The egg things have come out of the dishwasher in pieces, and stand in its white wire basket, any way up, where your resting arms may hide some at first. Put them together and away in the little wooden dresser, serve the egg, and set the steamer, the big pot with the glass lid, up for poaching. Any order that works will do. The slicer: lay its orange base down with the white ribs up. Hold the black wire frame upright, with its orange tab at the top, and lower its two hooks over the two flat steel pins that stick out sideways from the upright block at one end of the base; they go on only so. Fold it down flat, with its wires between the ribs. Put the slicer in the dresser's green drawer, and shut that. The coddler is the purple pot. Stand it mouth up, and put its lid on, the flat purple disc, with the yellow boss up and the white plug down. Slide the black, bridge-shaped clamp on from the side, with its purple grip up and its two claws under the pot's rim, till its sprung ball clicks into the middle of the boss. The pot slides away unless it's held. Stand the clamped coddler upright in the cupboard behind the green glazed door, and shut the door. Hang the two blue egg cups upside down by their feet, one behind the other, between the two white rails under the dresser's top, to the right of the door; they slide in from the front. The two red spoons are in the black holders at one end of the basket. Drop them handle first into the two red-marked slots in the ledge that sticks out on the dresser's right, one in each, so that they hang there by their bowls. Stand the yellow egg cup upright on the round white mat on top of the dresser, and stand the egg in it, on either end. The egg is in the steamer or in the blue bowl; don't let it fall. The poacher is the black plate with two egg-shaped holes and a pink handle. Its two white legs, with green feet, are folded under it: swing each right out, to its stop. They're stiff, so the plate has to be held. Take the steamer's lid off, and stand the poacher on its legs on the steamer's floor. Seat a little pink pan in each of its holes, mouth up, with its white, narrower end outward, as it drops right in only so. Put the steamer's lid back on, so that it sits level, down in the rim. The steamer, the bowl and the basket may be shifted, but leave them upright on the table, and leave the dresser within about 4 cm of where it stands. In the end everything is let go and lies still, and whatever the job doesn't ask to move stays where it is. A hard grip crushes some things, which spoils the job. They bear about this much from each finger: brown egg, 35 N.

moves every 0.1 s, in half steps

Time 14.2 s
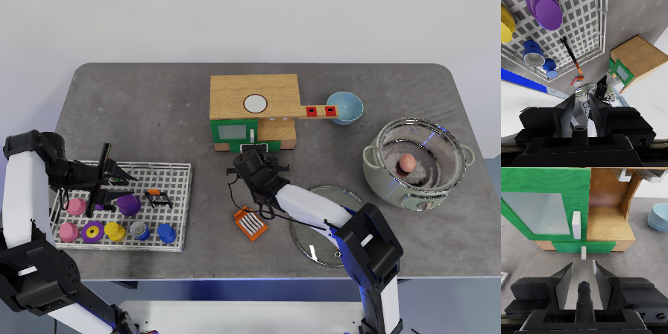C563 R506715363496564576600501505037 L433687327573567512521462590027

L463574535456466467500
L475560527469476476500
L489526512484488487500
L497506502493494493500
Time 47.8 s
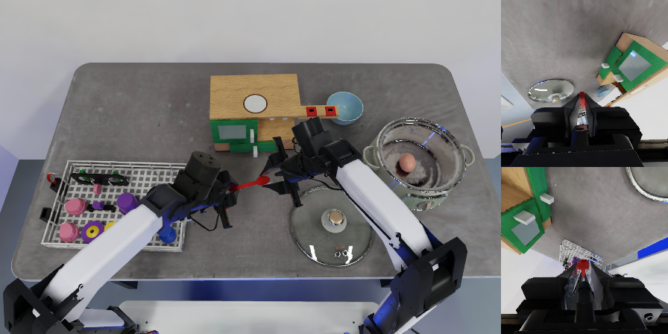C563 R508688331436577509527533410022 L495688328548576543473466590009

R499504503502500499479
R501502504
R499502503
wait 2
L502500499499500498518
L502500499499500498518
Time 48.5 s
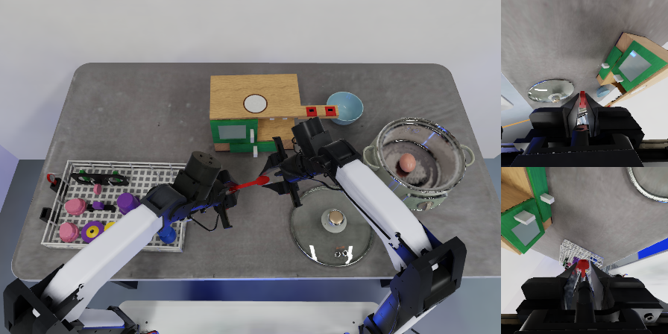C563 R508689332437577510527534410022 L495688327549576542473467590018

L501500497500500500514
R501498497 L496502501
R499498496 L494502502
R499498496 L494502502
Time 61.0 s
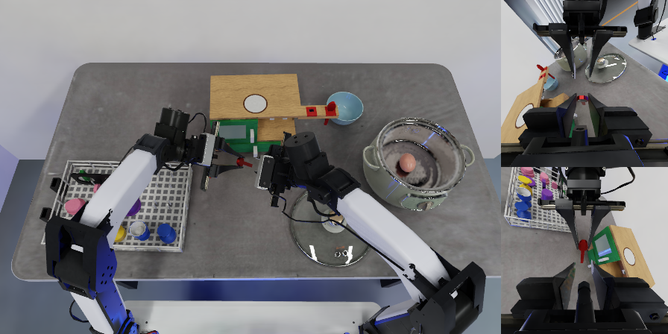C563 R506682340443567548520455587029 L498685343590544504481546414022

L503488493500506493490
L503488493500506493490
L503488493500504493490
L502492496
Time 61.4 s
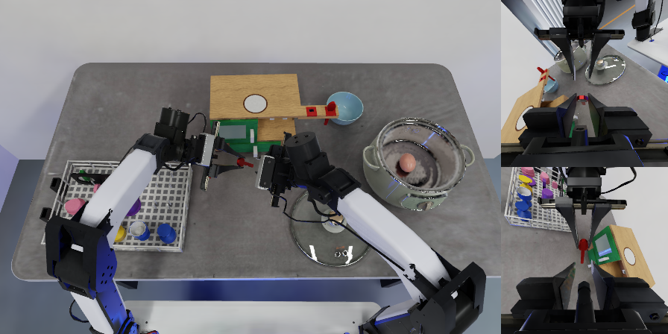C563 R506682340443567547520455587029 L498684342590543502480547414022

L502494499
L501494497
L502496499
hold
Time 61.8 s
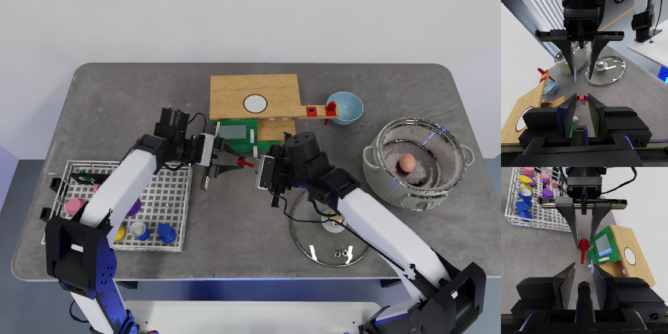C563 R506682340443567547520455587029 L498684342591542502480547414022

hold
hold
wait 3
R485516513496502498500
R471534525492504496500
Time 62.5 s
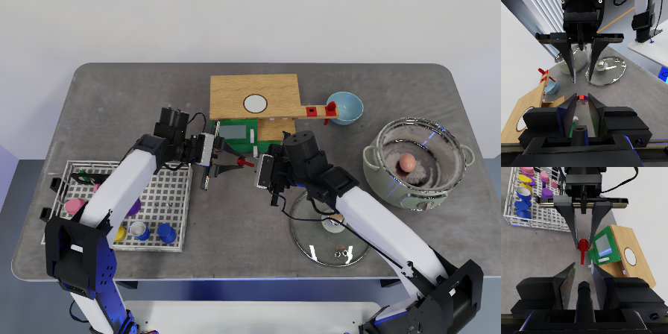C563 R505684341443568546520456588029 L498683342591542502480547414022

R464546532491506494500
R464544532493506493500
R475528527498504497500
R485518517
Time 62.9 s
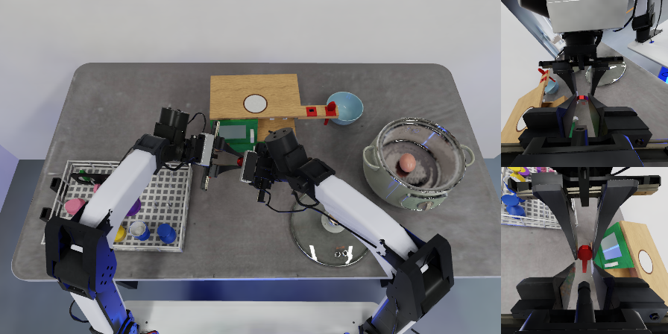C563 R499691345446572544519460590029 L498683342591542502480547414022

R492506510
R494500509
R497498507500502500471
R497500507500502500471
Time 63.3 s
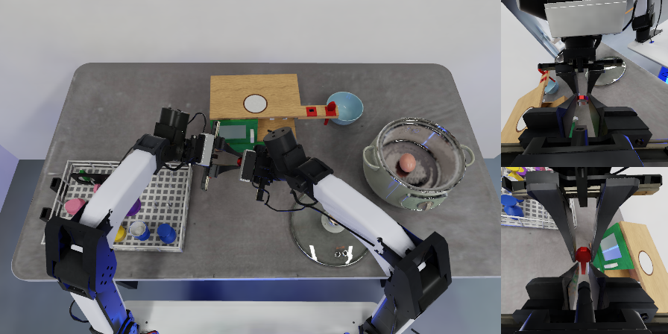C563 R499691346446572544520460589012 L498683342591541502480547414022

R498502504500502500485
R498502504500502500492
R499502506500502500492
R499502503500502500492
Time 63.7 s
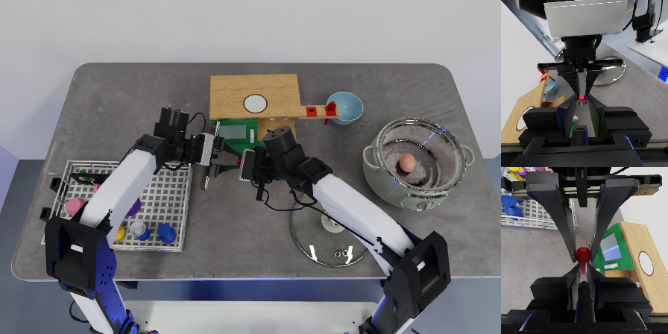C563 R498692346446572544519460589008 L498684342591542502481547414022

hold
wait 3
L501500497500502500518
L501500497500502500518
L499500498500502500515
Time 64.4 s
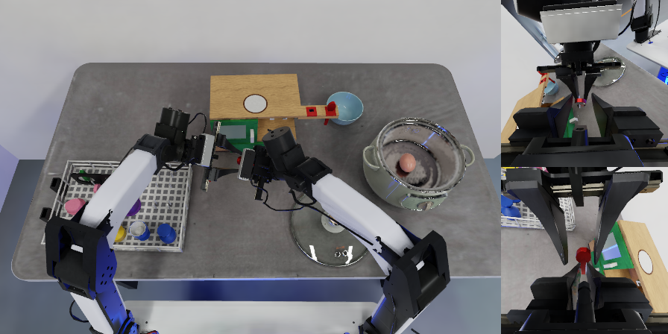C563 R498692347447572545522460589008 L498683342591541501480548414037

L495502503
L496502505
L496504505
L498504504
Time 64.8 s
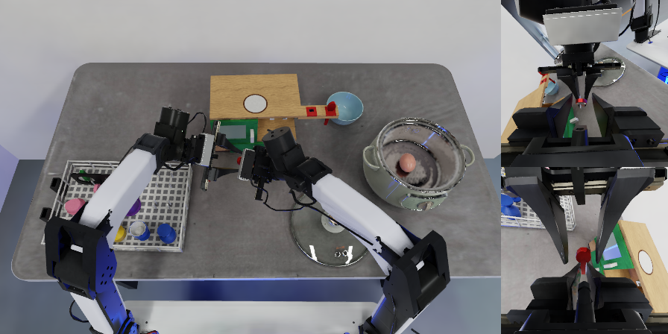C563 R498692347447572545521460589008 L498683342591541501480548415038

L468490503
L440476500
R530486523496526508492 L409492502495488513500
R558472550493554515492 L398514500491478526500
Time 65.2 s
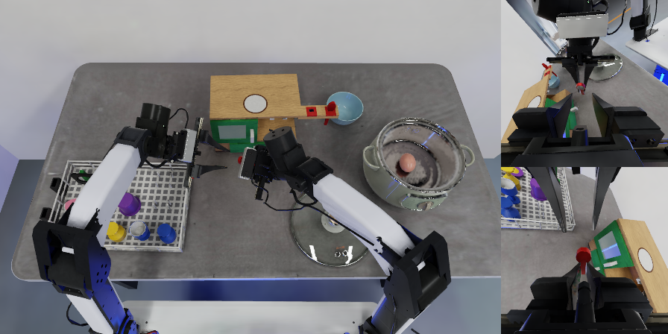C563 R501691348448571547528462588008 L486681343589546505482545412038

R589458570491578523492 L384544497487468541513
R599452573492586527492 L376560493485462549513
R603446568497588534492 L368564481480460552508
R606446563499590537492 L365560474480460552500
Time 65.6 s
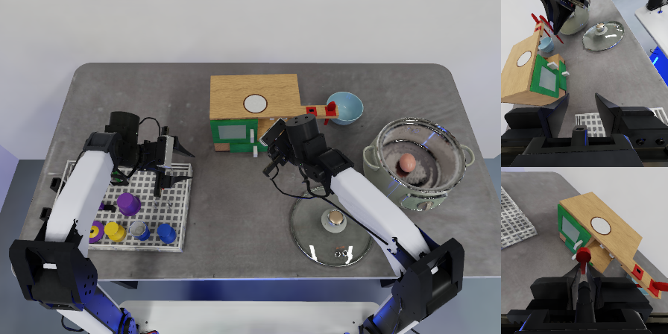C563 R519683360467567566574475563009 L462691341569570518493532405051

R609442556503588539492 L362556459477462552500
R613440551505588543492 L362552447476462553500
R605442539508578540492 L364542433475464551500
R596448531511570536492 L367536424472466551500
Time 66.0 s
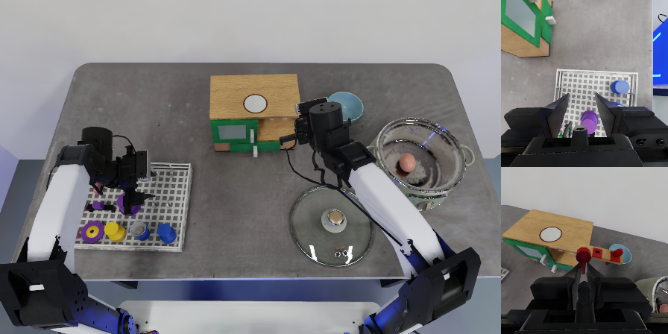C563 R538674369488560579598495518009 L436700332537591519508517402051

R557468516508544522492 L371528412471468549500
R527484508504522509492 L374524402469470550500
R509492503504508502492 L394514406472476544500
R505492504 L412508415474480537500
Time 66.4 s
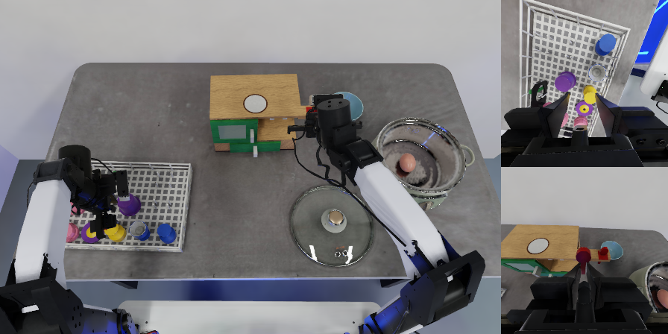C563 R543672370495558581600502505009 L414704315507600506523504403051

R505492504 L452502448486488522500
R507492503 L482498478494496509500
R504494502 L497498495
R501496502 L498498497
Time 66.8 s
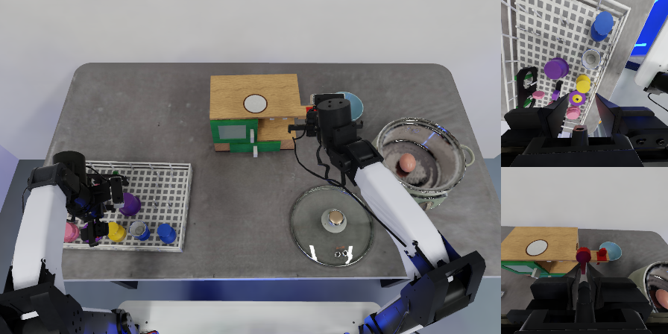C563 R543671370496557582600501504009 L410705311501600502526501403051

L499498496
L501498497
hold
hold
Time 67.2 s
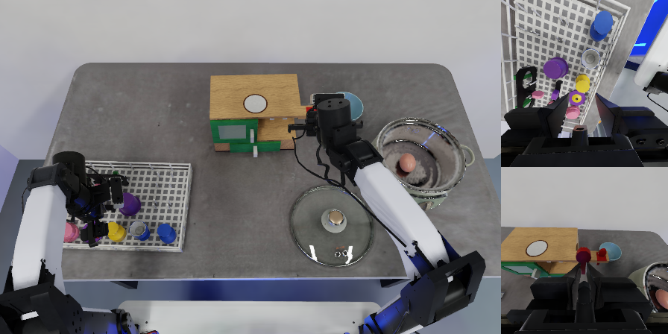C563 R543671370496557582600501504009 L410704310501600501526501403051

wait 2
R501500519 L499524498
R500498539 L498550497499500503500
R499500559 L499566498
R500504568498498501492 L498566504
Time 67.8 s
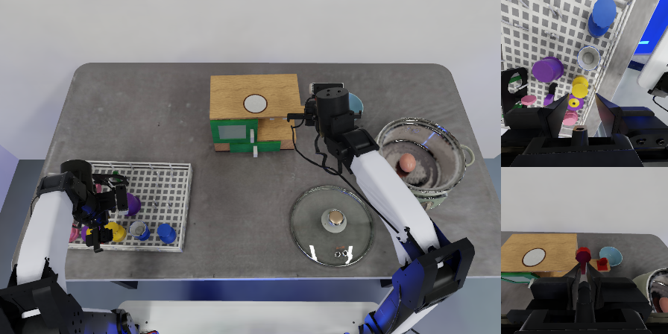C563 R543670379497555583600502502009 L410713309500600500525500403051

R499506554 L497548507
R497508541 L497532507
R496506519 L498516504
R498506508 L498508501
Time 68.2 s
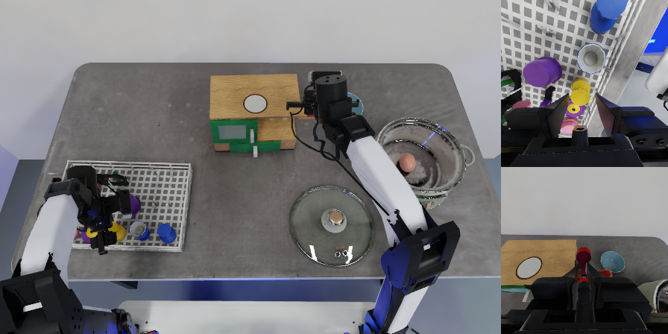C563 R543670385496556583600503503009 L410718309499600501525501403051

R498506501 L498504501500498500460
R498506501 L498502501500498500460
R498508501 L498502501500498500463
R498508501 L500504500499498498465
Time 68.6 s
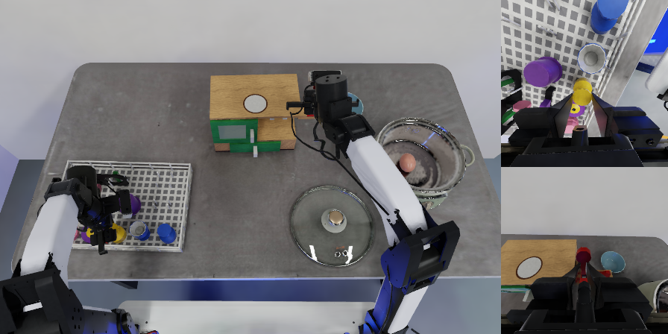C563 R543670385496556583600502503009 L410718310499600501526501403037

R500506500 L500504500500498500465
L500502500500498500465
L499490498
L499478498
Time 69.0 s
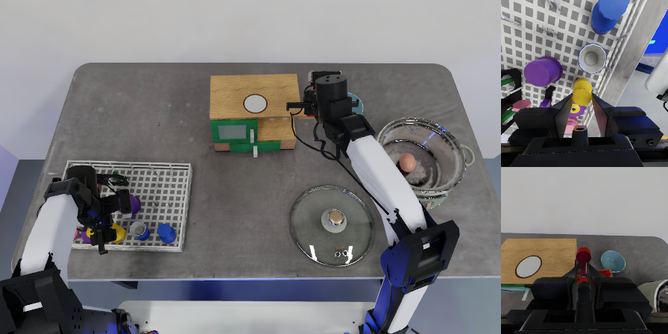C563 R543671385496556582600502503009 L410718310499600501526501404037

L500440500
L502408499
L501418494
L502444489
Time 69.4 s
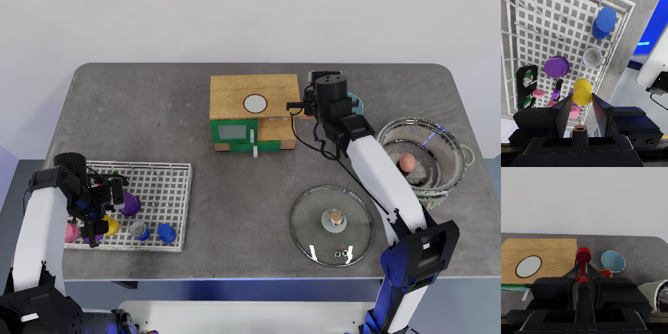C563 R543671385496556582600502504009 L410705310499600502527502404037

L503474491
L502488496
L502494496
L502494499
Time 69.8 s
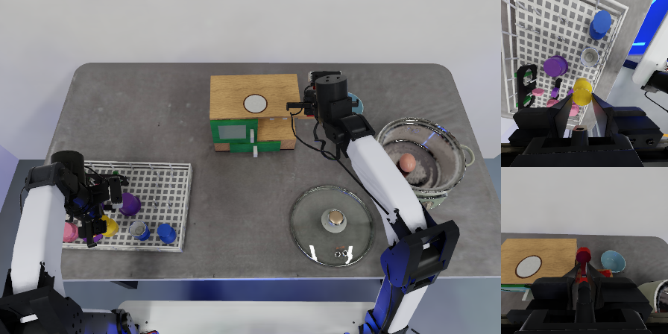C563 R543671385496556582600502504009 L410703310499600501527501404037

L502494499
L502494499
L502496499
hold
